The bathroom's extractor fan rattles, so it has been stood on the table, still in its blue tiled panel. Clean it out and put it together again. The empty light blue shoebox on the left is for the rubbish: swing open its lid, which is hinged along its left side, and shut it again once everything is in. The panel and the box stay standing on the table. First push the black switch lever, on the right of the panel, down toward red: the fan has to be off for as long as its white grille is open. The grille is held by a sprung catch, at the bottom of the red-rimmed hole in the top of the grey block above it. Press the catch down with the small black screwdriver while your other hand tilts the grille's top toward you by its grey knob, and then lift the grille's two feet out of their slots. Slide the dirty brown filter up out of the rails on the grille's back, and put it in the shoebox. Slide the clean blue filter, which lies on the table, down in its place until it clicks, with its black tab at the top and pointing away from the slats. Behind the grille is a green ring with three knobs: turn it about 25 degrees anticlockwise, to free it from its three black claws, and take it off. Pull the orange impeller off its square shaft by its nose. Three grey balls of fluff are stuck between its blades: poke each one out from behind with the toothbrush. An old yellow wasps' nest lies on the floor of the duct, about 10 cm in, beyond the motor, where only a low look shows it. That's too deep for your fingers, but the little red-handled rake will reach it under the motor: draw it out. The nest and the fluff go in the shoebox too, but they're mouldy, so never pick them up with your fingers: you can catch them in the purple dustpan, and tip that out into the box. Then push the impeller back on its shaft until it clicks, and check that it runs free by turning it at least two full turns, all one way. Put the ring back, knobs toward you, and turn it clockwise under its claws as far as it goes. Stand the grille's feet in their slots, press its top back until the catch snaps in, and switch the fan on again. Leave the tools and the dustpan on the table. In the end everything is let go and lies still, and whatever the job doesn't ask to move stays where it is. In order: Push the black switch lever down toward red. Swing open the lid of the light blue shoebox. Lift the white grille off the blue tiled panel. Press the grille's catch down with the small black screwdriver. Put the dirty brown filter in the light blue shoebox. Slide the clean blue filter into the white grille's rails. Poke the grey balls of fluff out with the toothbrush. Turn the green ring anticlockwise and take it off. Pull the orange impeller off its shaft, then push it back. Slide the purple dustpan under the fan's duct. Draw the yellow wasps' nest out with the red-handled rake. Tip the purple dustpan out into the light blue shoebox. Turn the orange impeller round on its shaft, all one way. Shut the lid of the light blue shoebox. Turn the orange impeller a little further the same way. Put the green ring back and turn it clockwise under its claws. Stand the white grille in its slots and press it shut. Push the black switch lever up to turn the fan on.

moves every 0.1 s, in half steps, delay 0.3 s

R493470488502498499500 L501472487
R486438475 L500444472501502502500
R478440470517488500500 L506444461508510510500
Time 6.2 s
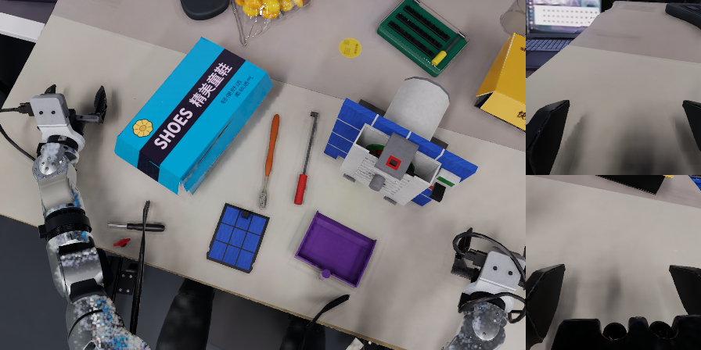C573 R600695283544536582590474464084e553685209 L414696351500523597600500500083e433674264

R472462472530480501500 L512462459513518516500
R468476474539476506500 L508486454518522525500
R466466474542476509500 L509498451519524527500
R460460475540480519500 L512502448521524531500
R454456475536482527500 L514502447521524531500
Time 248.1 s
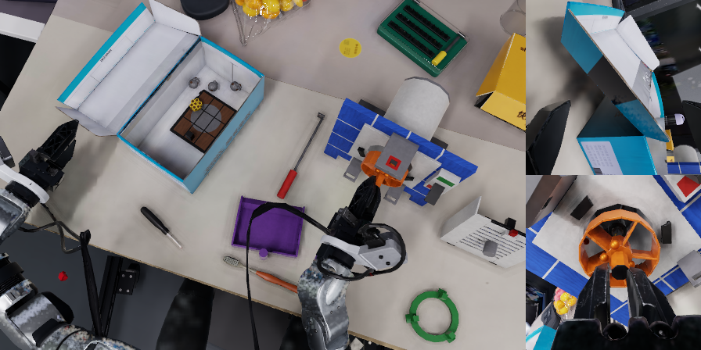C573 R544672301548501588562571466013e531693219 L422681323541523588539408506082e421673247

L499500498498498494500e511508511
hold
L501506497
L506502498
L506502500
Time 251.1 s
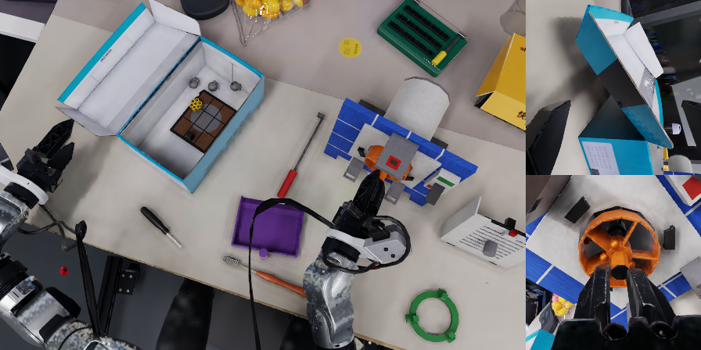C573 R546673304547500588563570466013e532692221 L421683323539525589534407512082e423675248

R507498512
R507498512
R506498510
R507498512
R507498512
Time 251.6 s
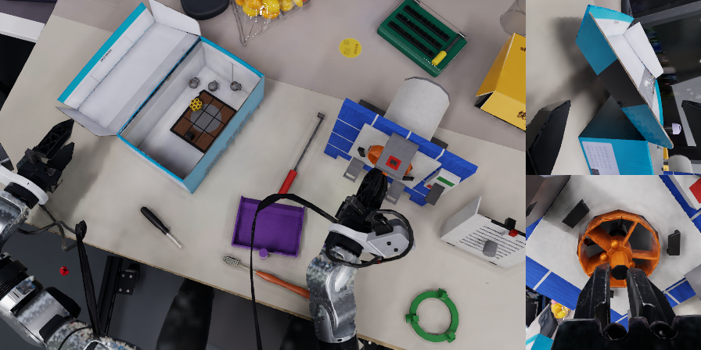C573 R547672306547500588563570466013e532692223 L421683323539525589534407512082e423675248

R507498512
R507498512
R509498512
R505498509
R504498505
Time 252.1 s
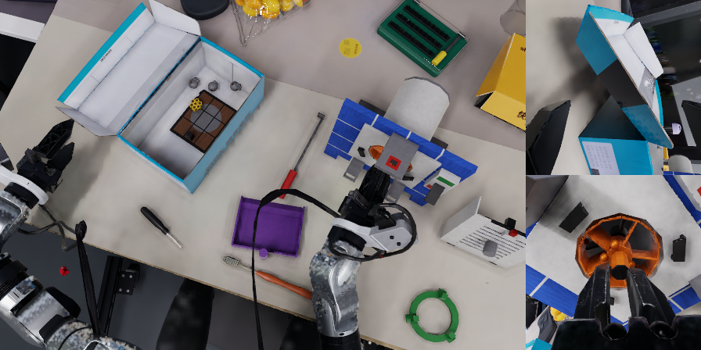C573 R549672308547500588563570466013e533691224 L421683323539525589534407512082e423675248

R500500500
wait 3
R500500500500500500540
R500500500500500500540
R500500500500500500540
R500500500500500500540
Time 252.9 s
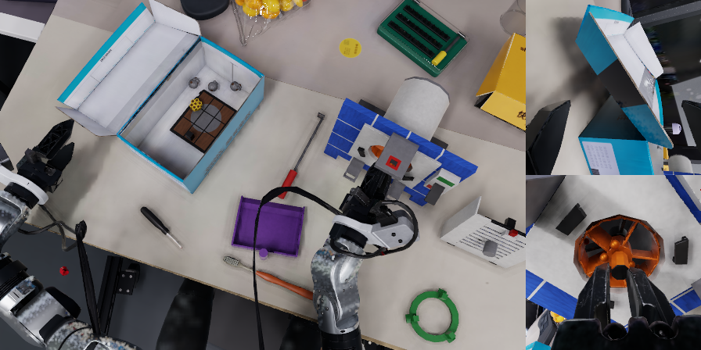C573 R549672309547500588563571467017e533691225 L421683323539525589534407512082e423675248

R500500500500500500529
R500500500500500500515
R504502499
R504502500
R504502500
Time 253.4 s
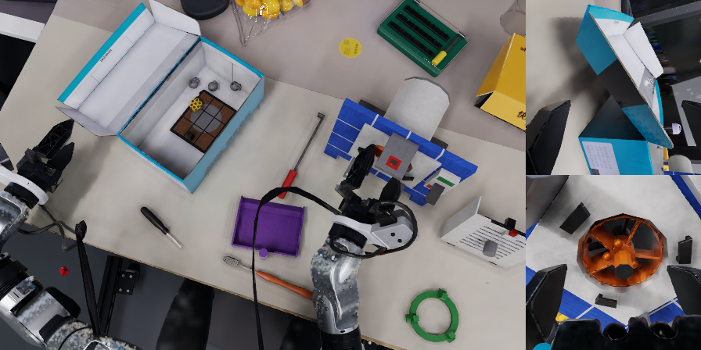C573 R548672309546499589563571468081e533691225 L421683323539525589534407512082e423675248

R504502500
R495502483
R488502470
R487500471
R485490489
R490492497
R491496499494496485500
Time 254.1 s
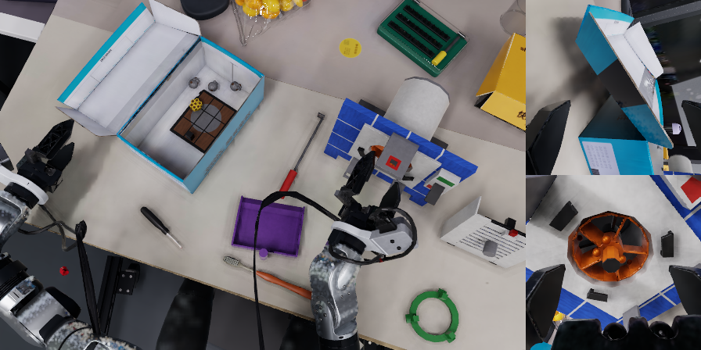C573 R548673306548502588561571465083e533692223 L421683323539525589534407512082e423675248

R489498498488492470500
R485500499482490460500
R481498501484490459500
R480498504484490459500
R482498503483490457500
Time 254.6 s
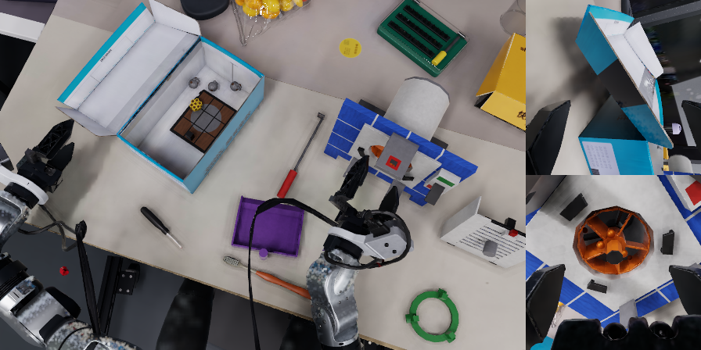C573 R547673304546501589569562463083e535692221 L421683323539525589534407512082e423675248

R482500503481490458500
R482500503481490458500
R484502502481490458500
R486502501481490458500
R485502499481490458500
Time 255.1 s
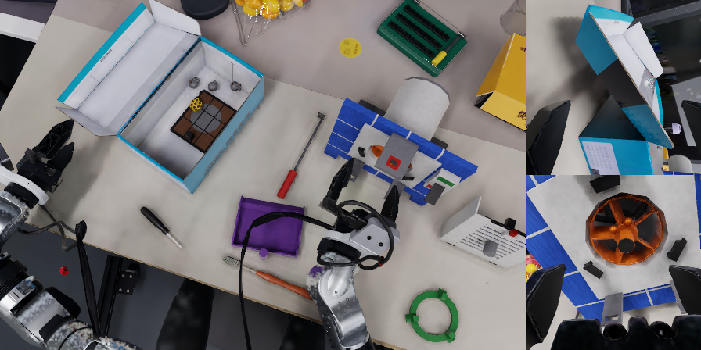C573 R544674305540501591586533462083e541690221 L421683323539525589534407512082e423675248

R485502499481492458500
R486502501482492460500
R487502501484492459500
R494500500490494474500
R498498501495498487500
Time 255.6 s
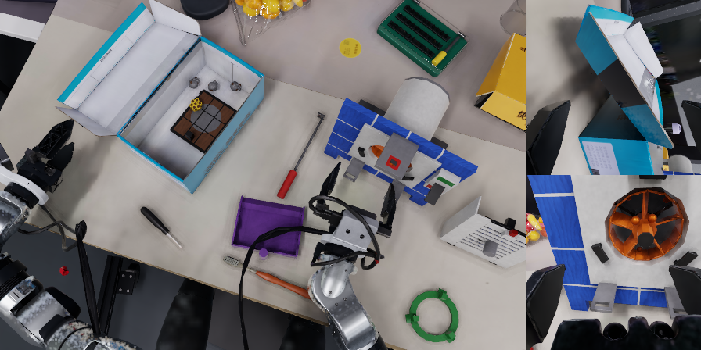C573 R541676305534503594594499466083e547686222 L421683323539526589534407512082e423675248

R501494502
R501492502
R501492502
R501492502
R501492502
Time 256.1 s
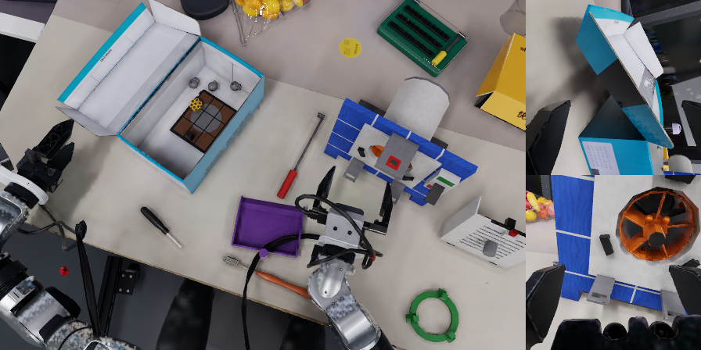C573 R540677305532505595594483469083e549684223 L421683323539526589534407512082e423675248

R501492502
R501492502
R501492502
R501494502
hold
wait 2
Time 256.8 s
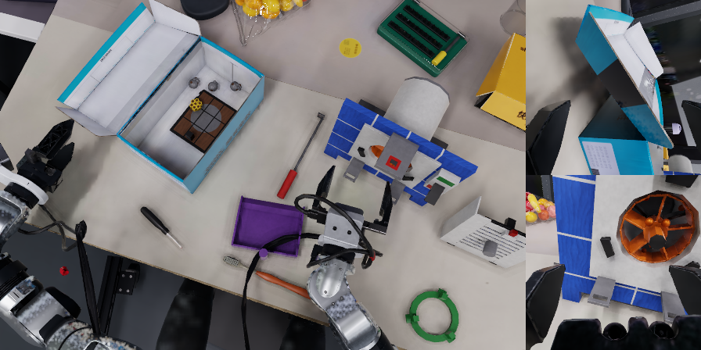C573 R539676305532504595594483469083e549684224 L421683323539526589534407512082e423675248

R506498504
R508498510
R509500512
R511500513
R511500513
R509500512
R509502512
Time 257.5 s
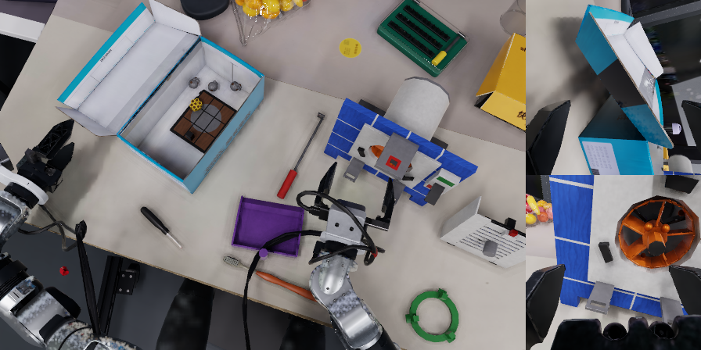C573 R540675306532504595594483469083e550684225 L421683323539526589534407512082e423675248

R510502513
R511500511
R511500513
R510500513
R510502515
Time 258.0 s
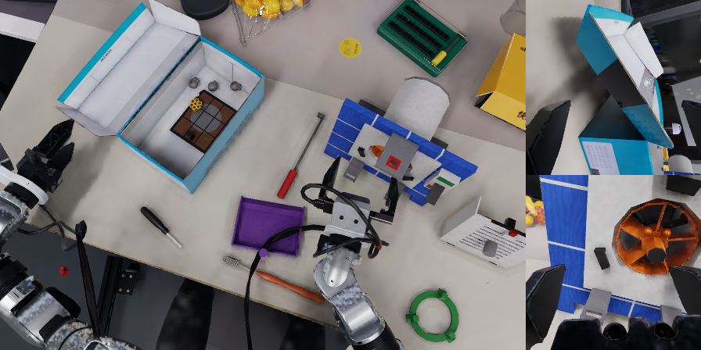C573 R542675309532504595594482469083e550683226 L421683323539526589534407512082e423675248

R510502515
R512500515
R512498515
R508500510
R505500507
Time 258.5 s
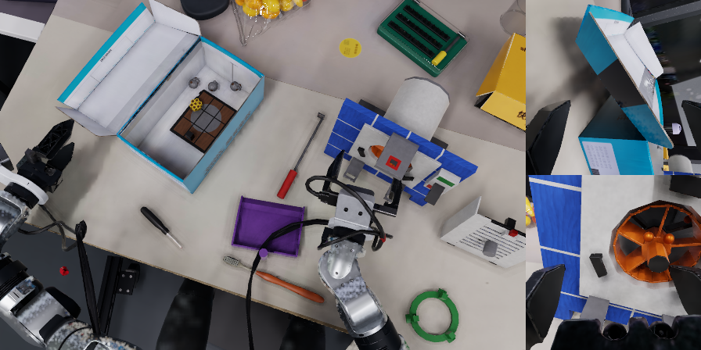C573 R544675312531504595594483470083e550682227 L421683323539526589534407512082e423675248

R501504504
R498508505
R499508503
R495510504
R495512504
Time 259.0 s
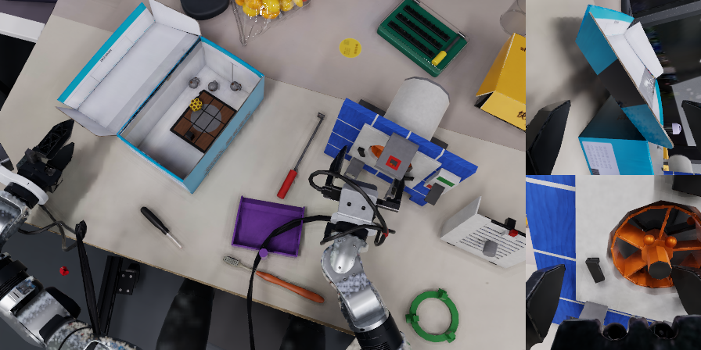C573 R544676313532504595594483469083e550682228 L421683323539526589534407512082e423675248

R494512502
R493510503
R491512505
R495510504
R493508505
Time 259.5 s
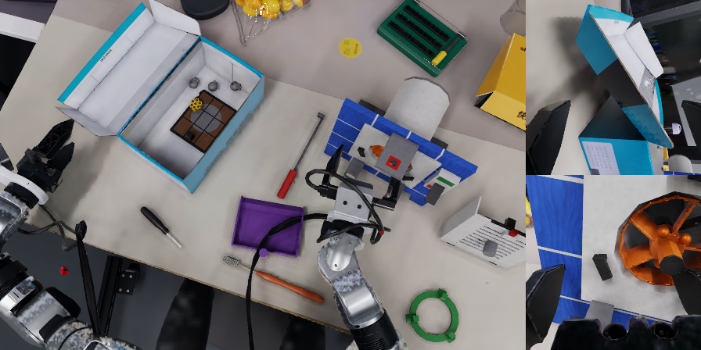C573 R543677314532504595594483469083e548683229 L421683323539526589534407512082e423675248

R491506505
R493506505
R497502503
hold
hold
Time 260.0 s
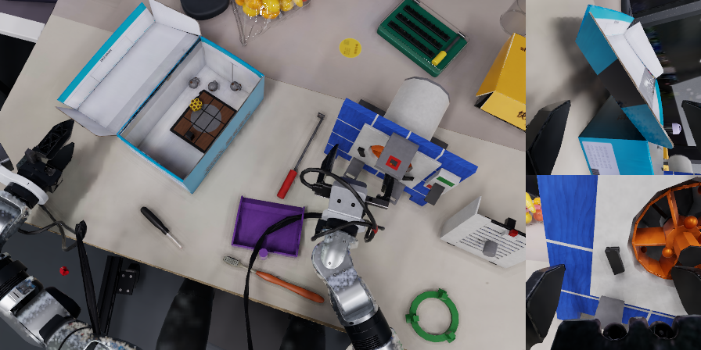C573 R541679315532504595594484469083e547683230 L421683323539526589534407512082e423675248

hold
R488498507 L508504514
R475500514 L517508528499498498500
R470494516 L522514541
R472486515 L519520542
R479476512 L517520545
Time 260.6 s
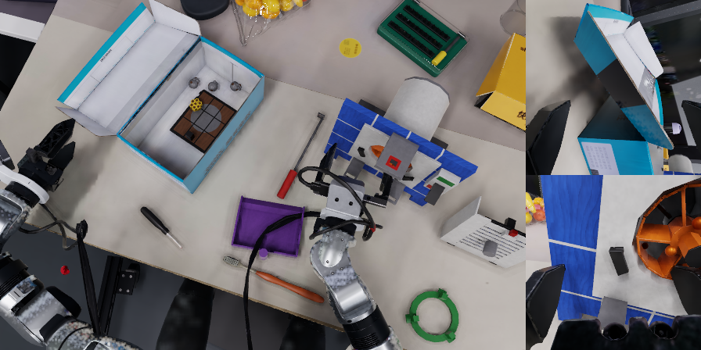C573 R540679316532504595594483469083e546683231 L422683324539525589534407511082e423675249

R487474510 L516518545
R495472504 L510500543502500510500
R500468500 L505486541504502516500
R506466493 L500464528511506528491
R513468490 L496454517516508535491
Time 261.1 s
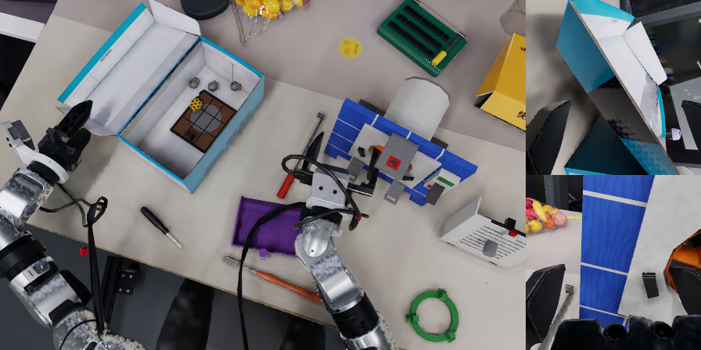C573 R535675319532503595593482469083e543682235 L427685334539525589533406512082e426674255

R523474487 L498450505520510540495
R528480483 L501446502523510543500
R531490481 L506448498523510543488
R531500481 L509446495525510542488
R530512482 L514446492525510542493
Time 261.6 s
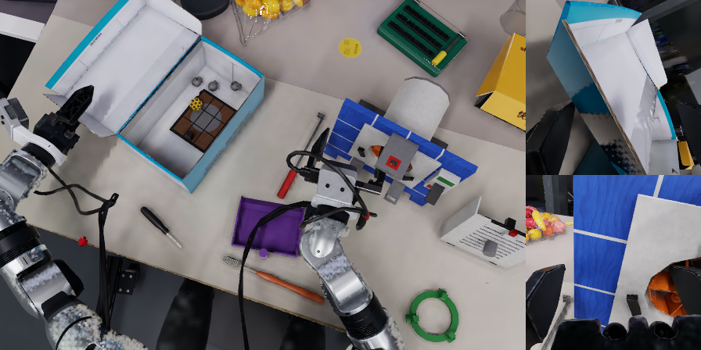C573 R537668318532503595593482469083e545680236 L427678338538525589552415501074e424669258

R528518483 L515446490525510542500
R523526487 L521446488526510544495
R518528491 L524446484526510544495
R511532496 L529448480525510542500
R504538499 L530450478525508542500
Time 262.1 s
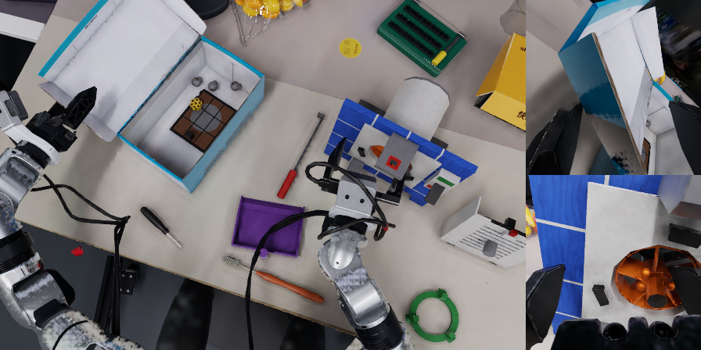C573 R543670314532504595594482469083e549680232 L429669336538523589575435484062e422669254

R493536505 L532454477525508542500
R487534510 L533458474526506544500
R479530512 L537466473525506542500
R475526514 L538468470525506542500
R472514515 L538476470526508539500
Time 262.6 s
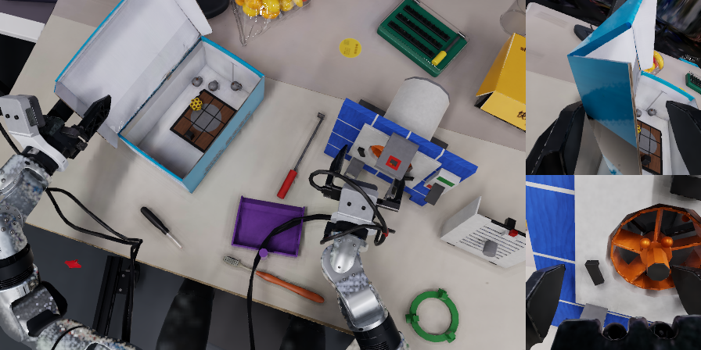C573 R544676314532503595594483469083e549682229 L437662330540522589588465469058e419669250

R472502517 L535482469526510539500
R474490516 L535488469526512539500
R473484515 L538494470526514539500
R480474510 L535502469526514539500
R488472507 L528508468526514539500
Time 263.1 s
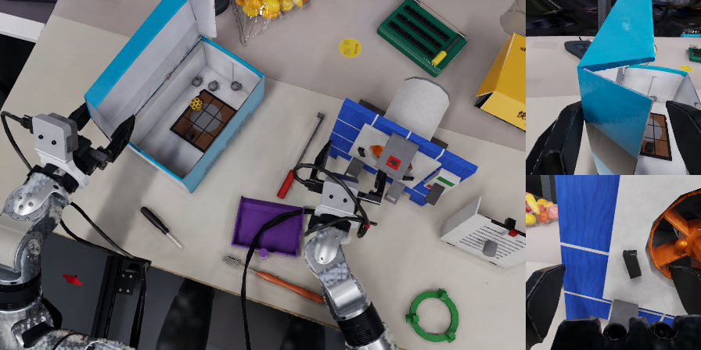C573 R538679317532504595594484469083e544683232 L447659323542520588590498457058e418669245

R496470501 L521514466526514539500
R501466497e495494510 L519518467528514539500
R510468492e501496504 L514524471530516538500
R519470488 L511530472530516538500
R527476485 L507536478530516540506
